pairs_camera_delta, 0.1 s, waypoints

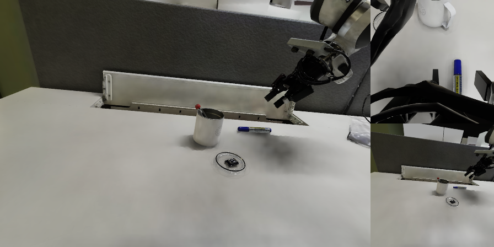R 290 -75 605, -72 65 24, -15 -48 86, 52. Camera 311, 11 -89 -45

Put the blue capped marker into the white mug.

position x=+35 y=+40 z=+46 rotation rx=-0.9 ry=+2.8 rz=-3.0 grip=+1
